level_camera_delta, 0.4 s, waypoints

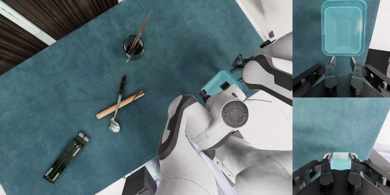R 389 807 132, -12 98 -13, 68 -1 -74, 40. L 265 809 15, 12 99 11, 67 0 -74, 40. Camera 900, 0 100 4, 100 0 0

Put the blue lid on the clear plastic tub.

R503524505500499501501 L505524508501499498501
